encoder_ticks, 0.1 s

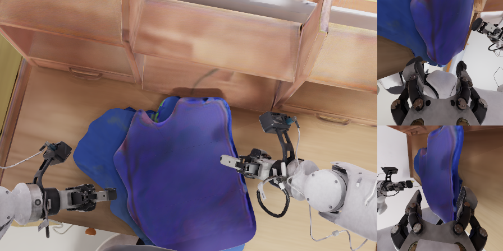R joints -148 52 109 -111 58 -18 1, 363 -99 138, 21 73 -65, 21 -69 -70, 89. L joints 124 -46 -99 -128 -7 12 -53, 231 177 139, 26 -73 -63, 15 -62 77, 74. Camera 215 -17 1165, 19 4 -98, 18 -98 0
367,2637,3283,786,2705,1844,2059,89,3453,1530,926,594,1968,2186,1441,74

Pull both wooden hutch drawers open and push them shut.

369,2634,3280,782,2708,1846,2058,90,3454,1529,925,594,1967,2189,1441,75
